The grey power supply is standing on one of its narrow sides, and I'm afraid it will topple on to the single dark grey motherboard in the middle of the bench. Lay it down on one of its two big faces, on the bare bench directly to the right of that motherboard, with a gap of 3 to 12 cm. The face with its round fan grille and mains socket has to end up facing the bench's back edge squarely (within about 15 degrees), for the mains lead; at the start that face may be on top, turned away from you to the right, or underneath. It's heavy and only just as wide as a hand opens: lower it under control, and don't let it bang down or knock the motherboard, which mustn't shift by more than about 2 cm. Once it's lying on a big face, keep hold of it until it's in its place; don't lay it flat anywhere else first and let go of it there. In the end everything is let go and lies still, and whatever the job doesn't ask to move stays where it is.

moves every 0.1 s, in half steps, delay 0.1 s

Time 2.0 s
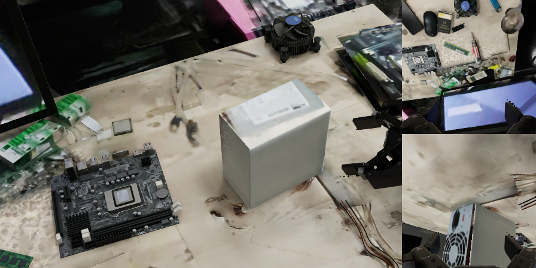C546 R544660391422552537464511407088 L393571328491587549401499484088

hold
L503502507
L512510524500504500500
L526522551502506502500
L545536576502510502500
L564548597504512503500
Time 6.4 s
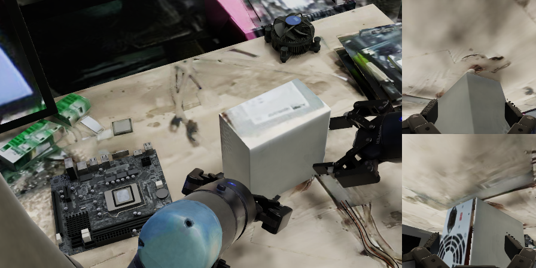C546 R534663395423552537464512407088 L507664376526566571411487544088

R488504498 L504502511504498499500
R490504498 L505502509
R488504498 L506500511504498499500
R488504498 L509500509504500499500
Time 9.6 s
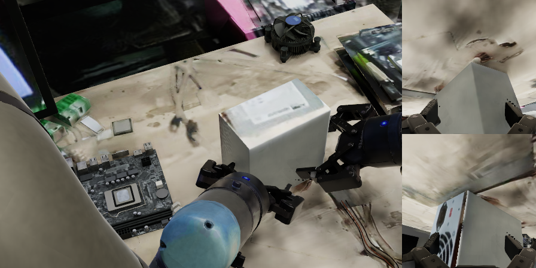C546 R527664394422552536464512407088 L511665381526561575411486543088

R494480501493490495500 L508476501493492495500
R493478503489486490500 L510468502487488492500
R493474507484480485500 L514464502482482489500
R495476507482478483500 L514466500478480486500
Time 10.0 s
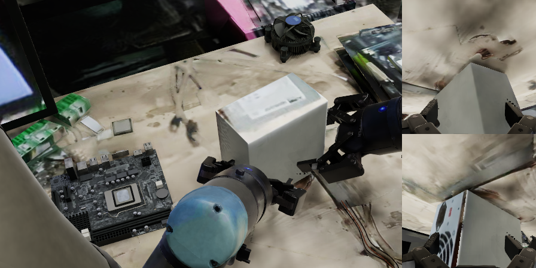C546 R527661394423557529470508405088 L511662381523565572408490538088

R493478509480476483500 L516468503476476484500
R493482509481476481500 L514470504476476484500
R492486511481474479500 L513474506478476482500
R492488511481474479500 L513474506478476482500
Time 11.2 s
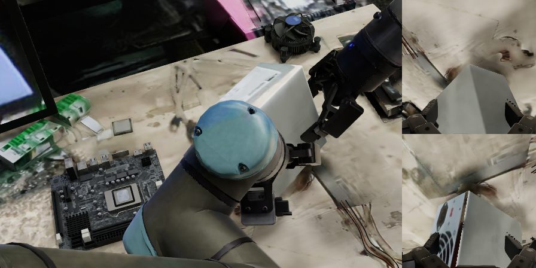C546 R526655399437578493500490400088 L515656382517580557402515509088

R494502499497494495500 L505488505497496493500
R494502499497494495500 L505488505497496493500
R494502501495492493500 L507488505495494493500
R494500501495492493500 L505488505497494493500
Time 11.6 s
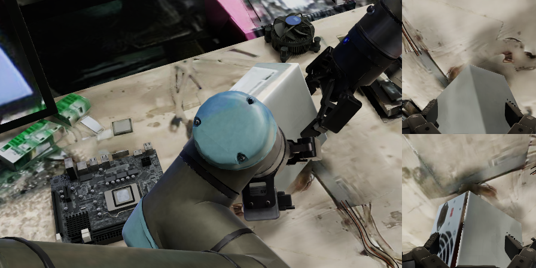C546 R526654400440580489503489401088 L515655382518581555402518506088

R494500499494494497500 L505488505499496494500
R497502495 L503490505
R497504495 L503490505
R497504495 L503490505
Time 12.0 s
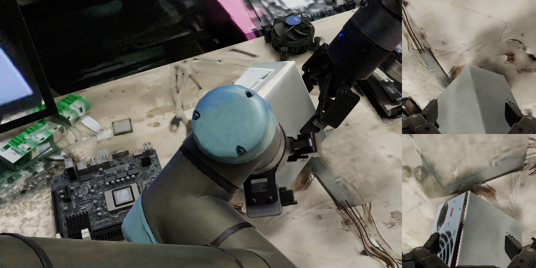C546 R526654400443581486506487401088 L515655382519582554402520503088

R495504495 L504492503
R495502495 L504492503
R495502495 L504492503
R495502495 L504492503
R495502495 L504492503
R494502499497494495500 L505490505497494495500
R494500501494490489500 L507488507493490491500
R491498507491480480500 L511484510486482484500
R491498509487476478500 L510482512485480477500
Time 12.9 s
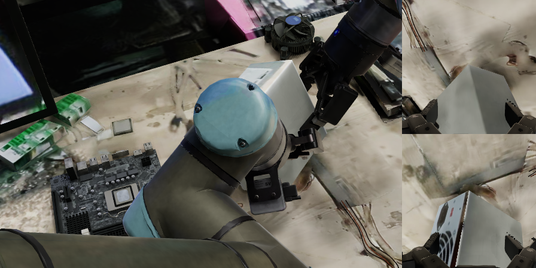C546 R526654401447583482509484402088 L516655383519583552403523498088

R488498512488472476500 L510482514484478475500
R490500511488476476500 L508484513488480476500
R491502507493482483500 L506488511491484482500
R491502505494484485500 L506490511492486485500
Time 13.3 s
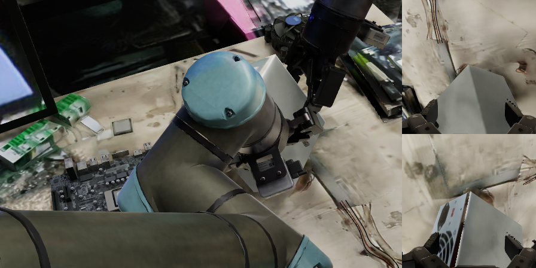C546 R524653404463588470520476405088 L517653384524585547408535483088

R493502505494484485500 L506492511492488485500
R491502507493482483500 L506492513493486483500
R494504501494488489500 L505492509496490489500
R494504501496490489500 L505492509498490489500
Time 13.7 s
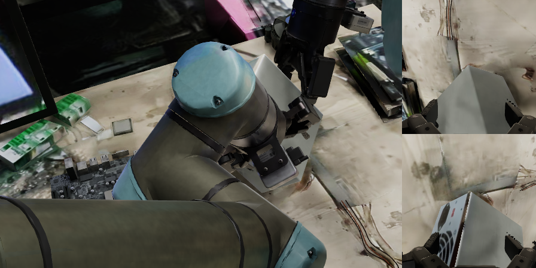C546 R524653406475590464527471408088 L518653385528585544413542474088

R494502501498490489500 L503492509498492489500
R491502503496486487500 L504492511496490487500
R492502501496488489500 L502494511496492489500
R494504501495490491500 L503494509498492489500
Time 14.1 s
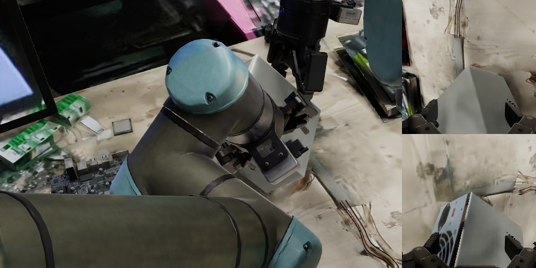C546 R523653407483591462530468410088 L518652386530585544417546469088

R494504499497492491500 L503494509500494490500
R494504499497492491500 L503494509500492490500
R492504499497492491500 L501496508499494492500
R492504499497492493500 L501494508499494492500
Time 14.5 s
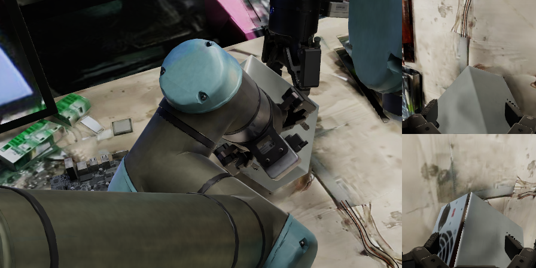C546 R522653408491591460533465412088 L519652387534584543422550464088

R494504497497492493500 L501494508499494494500
R494504497497492493500 L501494508499494494500
R494504497497492491500 L499494508499494494500
R494504499497494493500 L501494508499496492500
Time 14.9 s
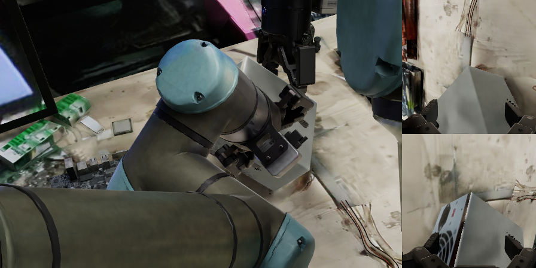C546 R522653409496591460536464414088 L519652387535583543424552461088

R494504497497494493500 L501494508499494492500
R494504497497494493500 L501496508499494492500
R494504497497492493500 L499496508499494494500
R494504497497492493500 L499496508499494492500
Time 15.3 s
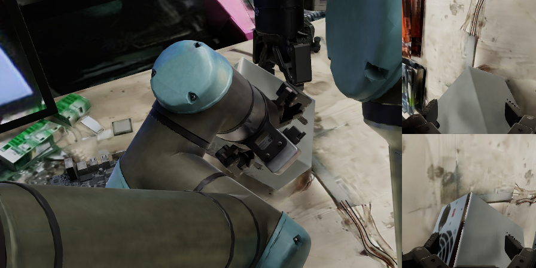C546 R521653409501591459537462415088 L519652388537582543428555458088

R494504497497494493500 L499496508499496494500
R496502497 L499494508
R497504495 L499496506
R499504494 L499494506
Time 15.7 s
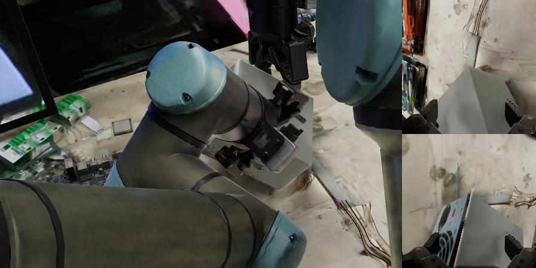C546 R521653410506591459538460417088 L519652388539582543431557455088

R497504493 L501494504
R497504493 L501494504
R497502493 L501494504
R499502494 L501494506
R499502494 L501494504
R494502497499494496500 L501494508501494494500
R492504501498488489500 L500494512500490488500
R487506506497478479500 L501496516499484480500
R485508506498474473500 L499498518498482473500
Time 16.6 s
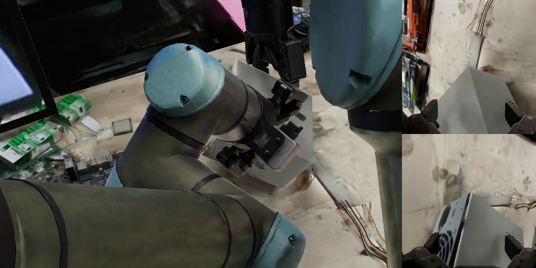C546 R520653411512591460540459418088 L520652389541580544435559452088

R483510507498472471500 L499500520498478471500
R483510505500474474500 L497500520500480472500
R488510502499480482500 L496498515501484482500
R490508500499482484500 L496498514501488484500
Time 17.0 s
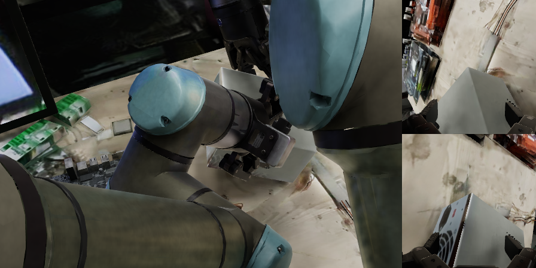C546 R518654413532588464546452425088 L520653391548573548452568445088

R490508500499484484500 L496498514501486484500
R488508502499482480500 L496500515503486480500
R490508496500488488500 L494500511502490488500
R492508497500488490500 L494500511504492490500
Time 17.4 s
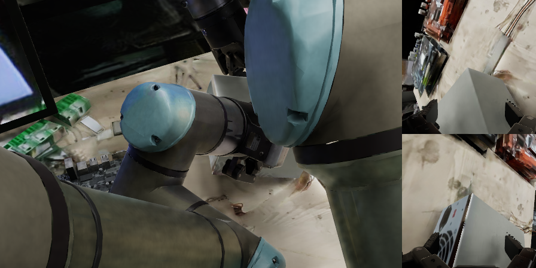C546 R516655415545584469548448429088 L520653393551568552463572441088

R492508497500488490500 L494498511504490490500
R490506498500486486500 L494498513504488486500
R492508499500488488500 L494500513504490488500
R494508497500492490500 L494500511504492490500
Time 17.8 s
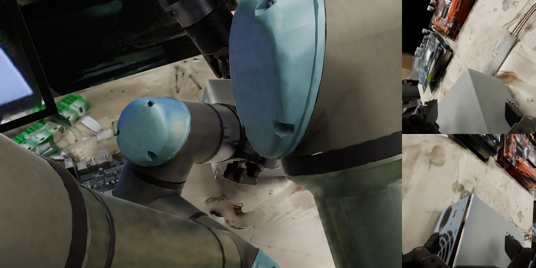C546 R515656416552581474550446432088 L520654394553564555471575440088

R494508497499492492500 L492498511504492490500
R492508497499492492500 L492498511503492492500
R494508497499490492500 L492498511503492492500
R494508497499492492500 L492500511503494494500
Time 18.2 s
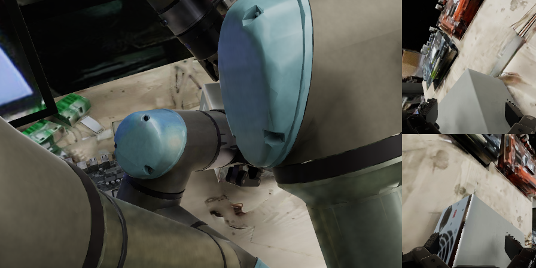C546 R514656416558579478550444434088 L520655395554561558477577440088

R497506495499492492500 L493498509503494492500
R495508495499494494500 L494500509503494494500
R495506495499494494500 L493498509503494494500
R495508495499494494500 L493498509503494494500
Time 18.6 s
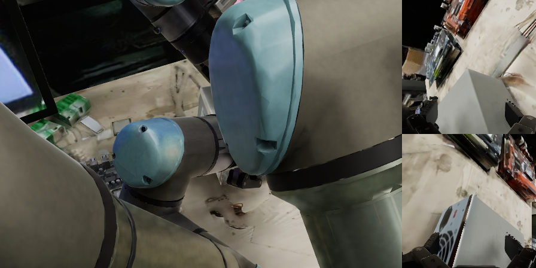C546 R513656417561577481551443435088 L520655395555558560482578441088

R497506495499494494500 L494496509503494494500
R497506495499494494500 L494498509503494494500
R497508495499494494500 L493500509503494496500
R497508495499494494500 L494498509503494494500
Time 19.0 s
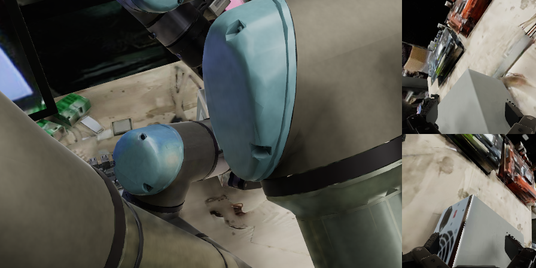C546 R512657417564575484551442436088 L519655396555556561486579441088

R497508493499494494500 L493498509503494494500
R497508495499494494500 L494498509503494494500
R497508493499496494500 L495498507503494496500
R499508494 L493498507
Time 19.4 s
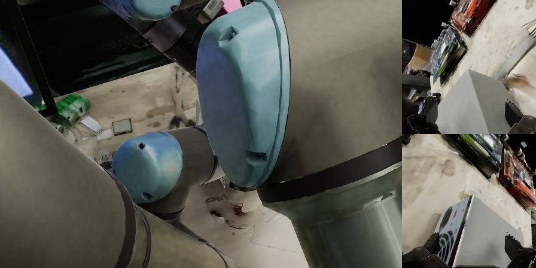C546 R511657418568572487551441438088 L519656396556554563490580441088

R499506494 L493496507
R501504494 L493496507
R501504494 L493496507
R501504494 L493496507
R501504494 L493496507
R501504494 L493496507
R501504494 L495496507
R501506494 L495498507
R501508494 L493500507
R501510494 L493500507
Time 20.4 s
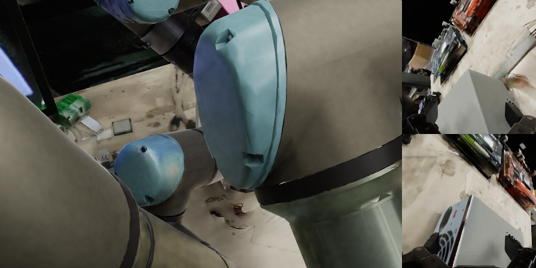C546 R511658418568572487551441438088 L519656396555553564491580441088

R501510494 L495500507
R501510494 L495498507
R501510494 L495500507
R501510494 L495498507
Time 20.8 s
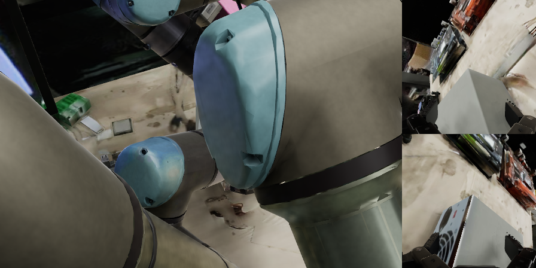C546 R511658418568572488551441438088 L519657396555553564491580441088

R501508494 L495498507
R501508494 L495498507
R501510494 L495498507
R501510494 L495498507
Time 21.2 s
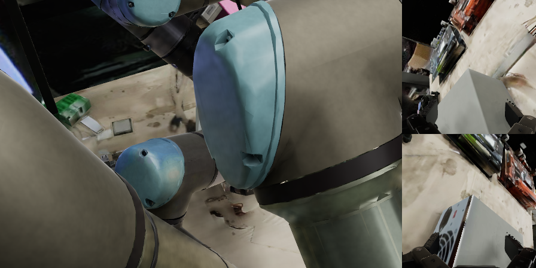C546 R511659418568572488551441438088 L519658396555553564491580441088

R501510494 L495498507
R501510494 L495500507
R501508494 L495500507
R501508494 L495500507
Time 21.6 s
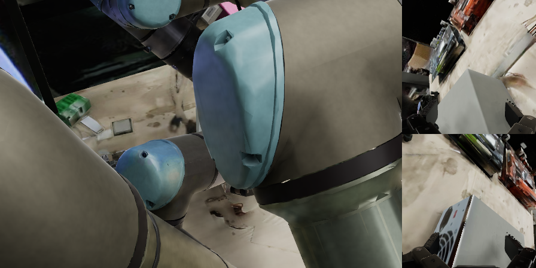C546 R511660418568572488551441438088 L519658396555553564491580441088

R501510494 L495500507
R501510494 L495500507
R501510494 L495500507
R501510494 L495500505
